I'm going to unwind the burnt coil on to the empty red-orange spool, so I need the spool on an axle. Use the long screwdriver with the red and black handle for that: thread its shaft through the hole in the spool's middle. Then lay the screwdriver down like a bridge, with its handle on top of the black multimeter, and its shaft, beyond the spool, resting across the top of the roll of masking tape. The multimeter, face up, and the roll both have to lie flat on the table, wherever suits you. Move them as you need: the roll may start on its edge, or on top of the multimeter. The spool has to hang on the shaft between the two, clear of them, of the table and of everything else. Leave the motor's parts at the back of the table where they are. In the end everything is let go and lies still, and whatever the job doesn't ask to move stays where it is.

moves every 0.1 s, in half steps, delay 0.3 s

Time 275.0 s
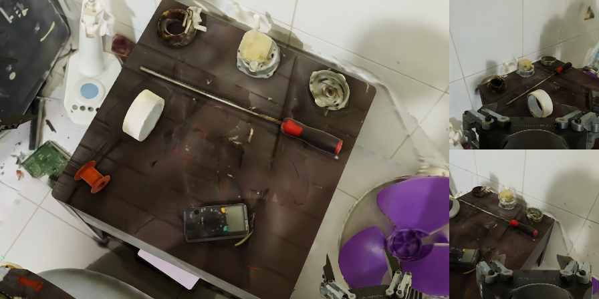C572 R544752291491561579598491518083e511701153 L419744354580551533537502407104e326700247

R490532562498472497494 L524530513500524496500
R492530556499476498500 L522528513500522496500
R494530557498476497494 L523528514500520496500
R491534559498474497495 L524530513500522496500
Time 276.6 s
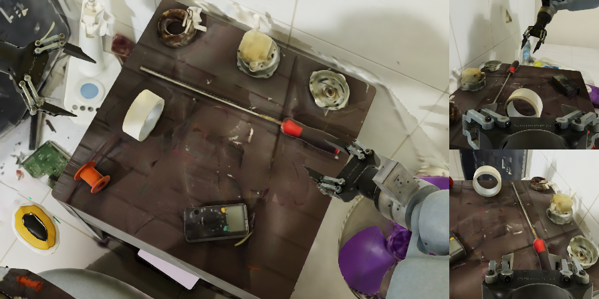C572 R535776338446567552558485580056e542712217 L437766361589538476473502404104e341710300

R498520532497488499500 L508518509501512502500
R500516523497490499500 L507514508500510500500
R501512521499492498500 L510510505499506498500
R501510513499494498500e506480534 L508508505499504498500e508482528
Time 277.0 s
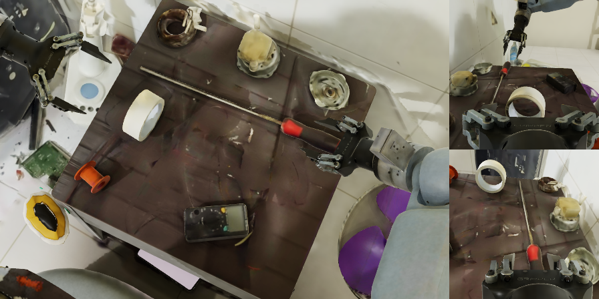C572 R533780347441568545548484587054e541711234 L440769363588535467463504407104e349710311

R497508511497494499500e506480529 L505506504e503478528
R502508511 L499510503501504502500
R500506512500496500500 L501508502501504502500
R499508510499494498500 L505504501500504500500
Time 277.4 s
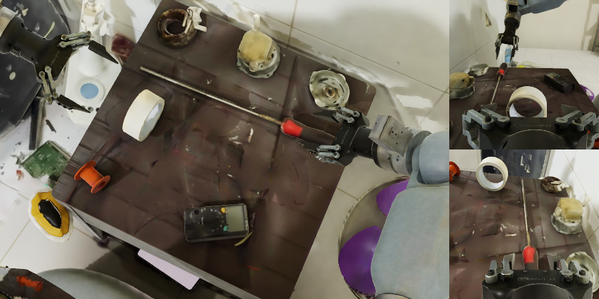C572 R533783351439568540541485590054e541707244 L442771364586534462458504409104e354708317

R499508510 L505504501502506499500e513484525
R500504507500496500500 L504504502e507482524
L499506503
L497504502
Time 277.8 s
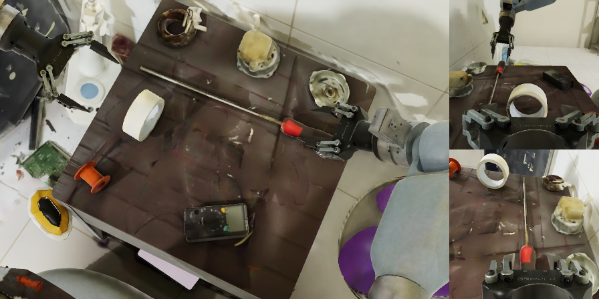C572 R532784354438569537538485591054e540705249 L443772364585534460456504410104e355707320

hold
hold
hold
hold
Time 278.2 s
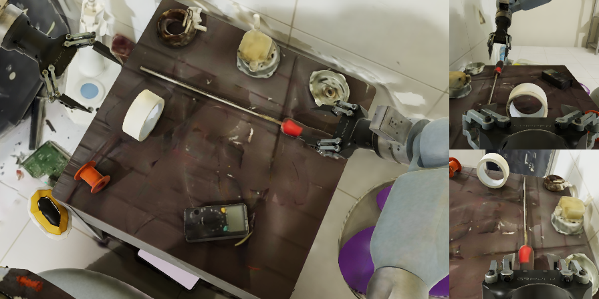C572 R532785354437569537537485592054e540704252 L443773365584534459455504411104e356705323

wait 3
L503508501499502503500
L503518501501506506500
L516532495504510507500
L524542490505512509500
L535542481502508508500
L542534480503504505500e522502510
L543530474e513502506
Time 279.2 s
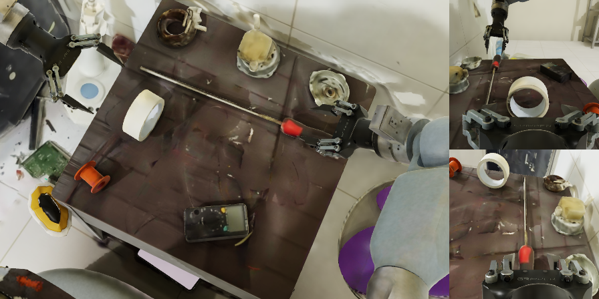C572 R532785354437569537537485592054e540704252 L444778365581539456450504413104e360705325

L543522470
L539518472
L533516473
L519512481
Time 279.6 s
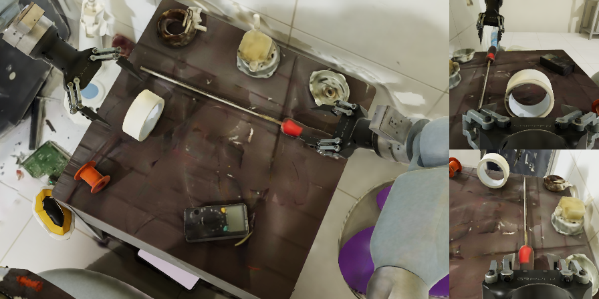C572 R532785354437569537537485592054e540704252 L452785361578543455448504415104e365706327

L512508486
L513506490
L510506489497500499460e504496507
L507502491497502499460e502494508
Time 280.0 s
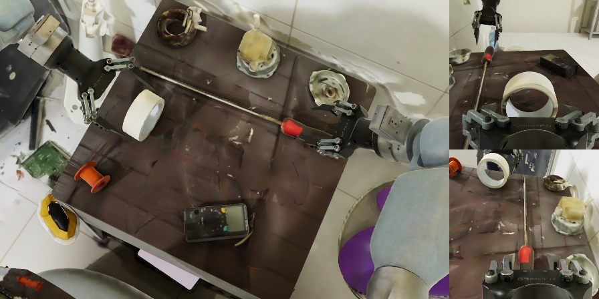C572 R532785354437569537537485592054e540704252 L457787358578542454448505415104e367707326

L498504497501502502460
L497504499501500502460
L498504497500500500460
L498504497498500501460
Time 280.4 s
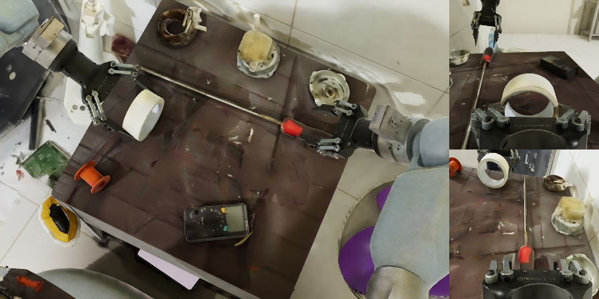C572 R532785354437569537537485592054e540704252 L458787357578541454448504415088e367707327

L498496497
L498490497
L499482498
L504474502
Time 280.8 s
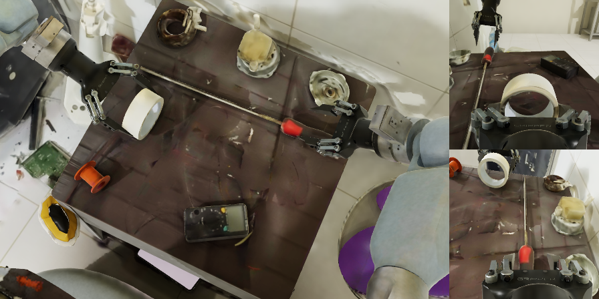C572 R532785354437569537537485592054e540704252 L458787357578542454448504415088e367706327

L505474501
L505476501
L505484501
L505490504e497492507
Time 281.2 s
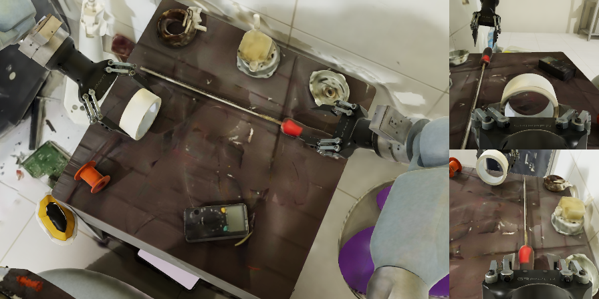C572 R532785354437569537537485592054e540704252 L457785356578542453448503415088e364705327

L505494504e500492507
L502496503
L502494503
L503494505
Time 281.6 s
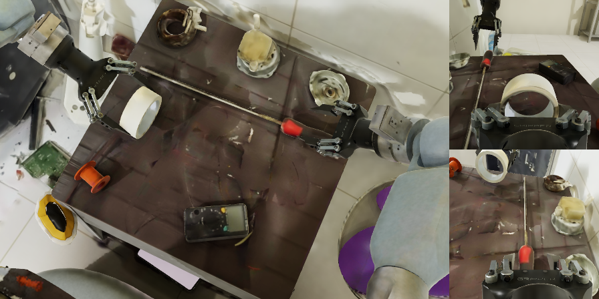C572 R532785354437569537537485592054e540704252 L458783356578542454448503415088e362704327

L502496503
L504496502
hold
hold
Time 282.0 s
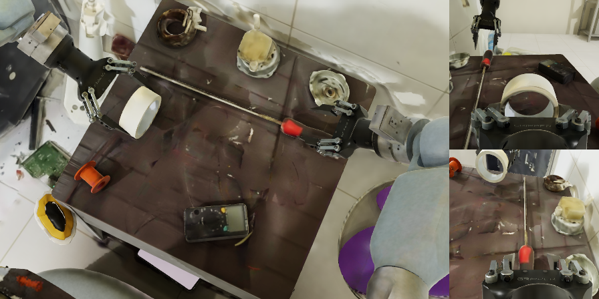C572 R532785354437569537537485592054e540704252 L458783356578542454448503415089e362704327

hold
hold
L500500500505502504490
L499502498509504507490
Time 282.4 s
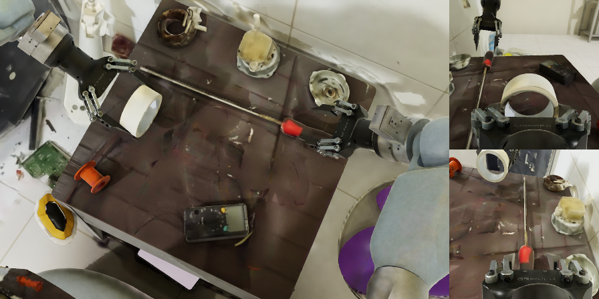C572 R532785354437569537537485592054e540704252 L458782357578542454448504415089e362703328

L496500498515508514490
L496502498521510520490
L499496498527512521490
L499498494528514523490
L499498491528514523490
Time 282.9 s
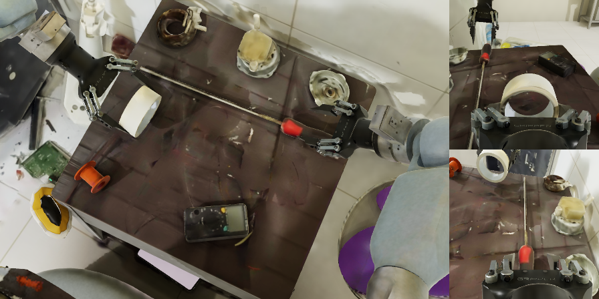C572 R532785354437569537537485592054e540704252 L457784357573552456445506417089e359700328

L500496493528514523490
L500496493528514523490
L500496496528514523490
L499498494526514524490
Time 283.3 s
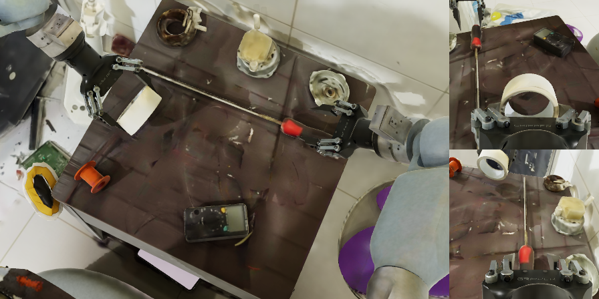C572 R532785354437569537537485592054e540704252 L456785357559572463437512423089e354694331

L500498496526514524490
L500498496528514523490
L500498493527514521490
L501498490525514522490
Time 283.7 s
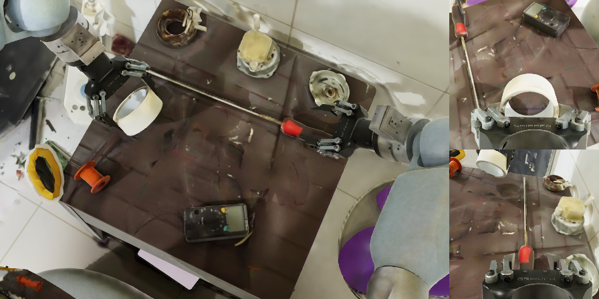C572 R532785354437569537537485592054e540704252 L455785357541588475428514432089e353690333

L500498493526512524490
L503498493528512523490
L502500492528514523490e535508512
L500500493526514524490e540508513
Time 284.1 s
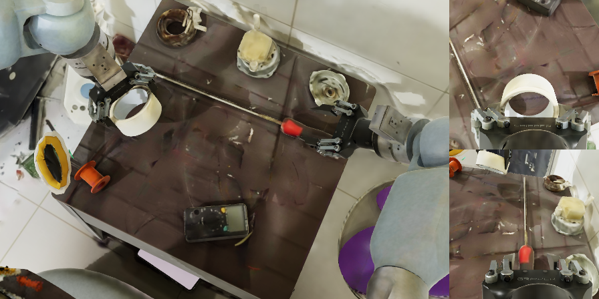C572 R532785354437569537537485592054e540704252 L454786358523597491420513441089e356688336

L500500493526514524490
L500500496526514524490
L499502494526512524490
L500502496526512524490
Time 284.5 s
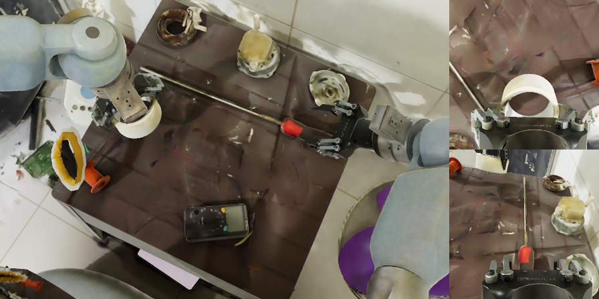C572 R532785354437569537537485592054e540704252 L453786358505599510413510451089e363689339

L500504496526512524490
L501520497520510518490
L498536497515508514490
L491546501508502509490
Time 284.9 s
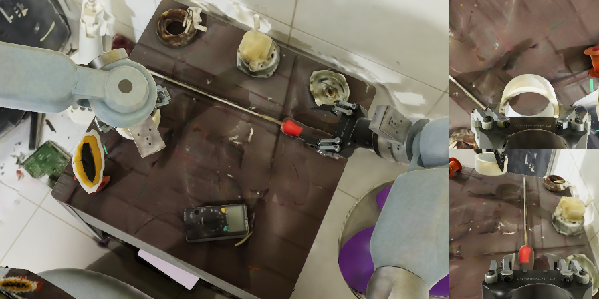C572 R532785354437569537537485592054e540704252 L452787358490595530409503460089e374689342

L493552497
L494538501
L495524499
L499510498500500500515
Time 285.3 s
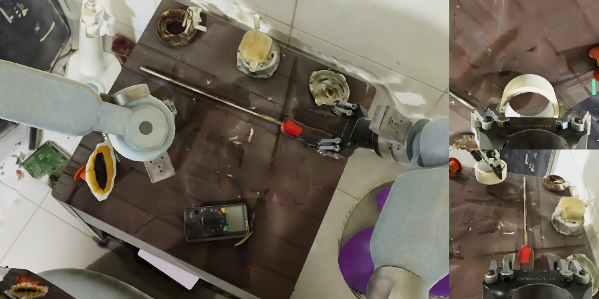C572 R532785354437569537537485592054e540704252 L452793357484591539407499464089e382692342

L499506498500500500515
L497504499500500500514
L497504499501500502505
L497502499
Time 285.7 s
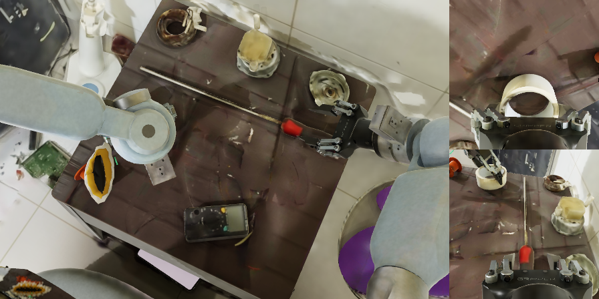C572 R532785354437569537537485592054e540704252 L452797358484591539407499464093e382694341

hold
hold
L498488501
L498476501
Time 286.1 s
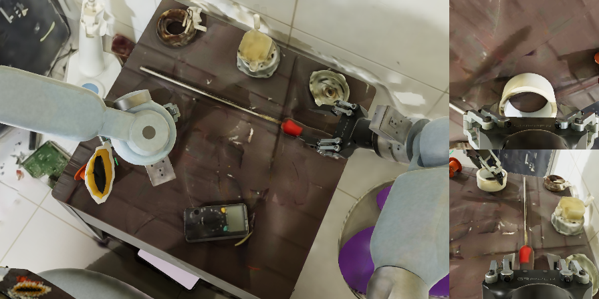C572 R532785354437569537537485592054e540704252 L452797357484591539407499464102e383694341

L503450501
L501432502
L507440503
L507456503
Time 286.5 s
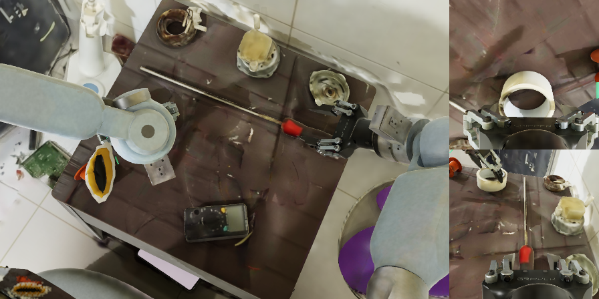C572 R532785354437569537537485592054e540704252 L451794357483591539407498463102e382692342

L503476501
L502490503
L501496502
hold
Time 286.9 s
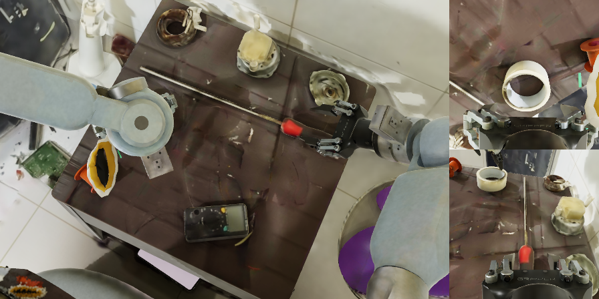C572 R532785354437569537537485592054e540704252 L451785357483590539407498464102e381688344

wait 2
L496498493495498496492
L492498486492494495492
L479500473485488490486
L474502457480484486490
L465500453478480483485
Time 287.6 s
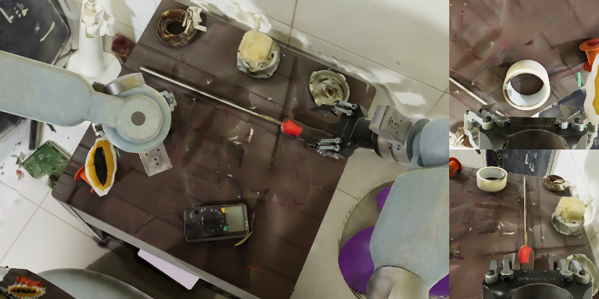C572 R532785354437569537537485592054e540704252 L451784357484591537407499462099e378687344

L468500447477480481489
L465498449475478482485
L466500448475478482490
L467498452478480483485
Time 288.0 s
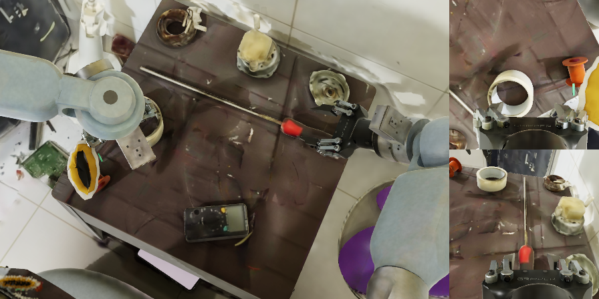C572 R532785354437569537537485592054e540704252 L446783348490597522413502451082e367687341

L469500456480484486489
L478500467484488489493
L482500474488490491495
L484500477490490492500
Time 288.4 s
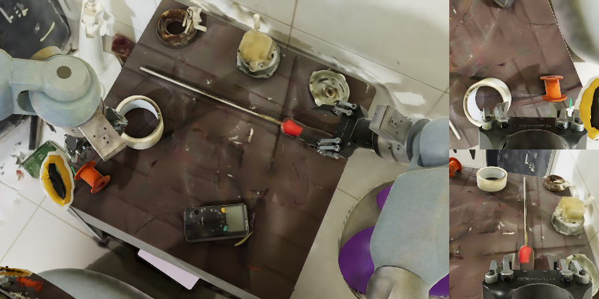C572 R532785354437569537537485592054e540704252 L439783339500600504422503438065e352686334

L486500480491492493500
L488502484492494495500
L492500486495496496500
L494500490495498496500
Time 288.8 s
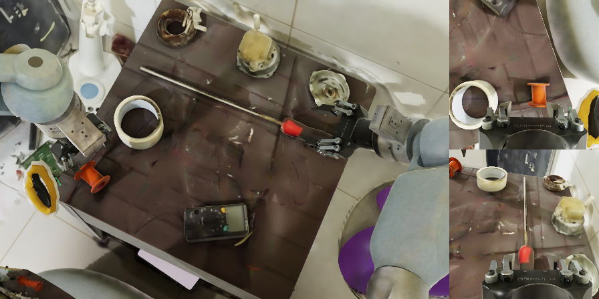C572 R532785354437569537537485592054e540704252 L436782333507600496427502432059e344685330

L496500489495498496500
L492502491495496496500
L492502486493496497500e484506481
L495502491e489508486
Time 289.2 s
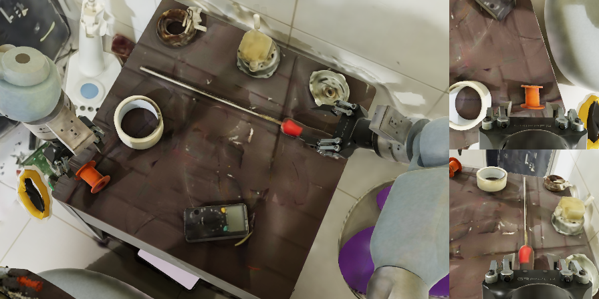C572 R532785354437569537537485592054e540704252 L434782331510599492429502429059e340684328

L499502494
hold
hold
hold
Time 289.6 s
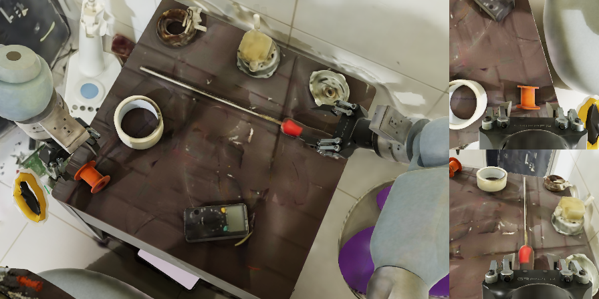C572 R532785354437569537537485592054e540704252 L433782330512599489431500428059e338684325

hold
R497506502 L502508499
R495514503 L502518496
R494530506 L501536495500504500500
R496540505 L500550493
R497542502 L499552491
R498540501 L499548491499502503500
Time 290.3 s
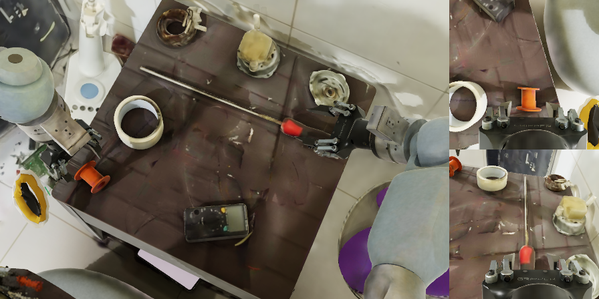C572 R531787355437569536537485592054e539704254 L434784329513599490430501428059e339685325

R501530502 L500534493e508526486
R502520499 L500524496e502522485
R504510500499500498460 L499512498499498498460
R503504501499500498460 L498506501500498500460
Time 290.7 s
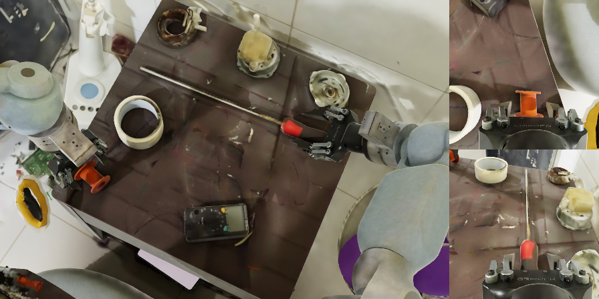C572 R530794356437569536536485592054e535704259 L434792328512599490429501430059e341689325

R502498503500500500460 L498502501500500500460
R504498502500500500468 L498500501500500500471
R503498501500500500467 L498500501500500500473
R501498502502500499467 L497502502500500500473
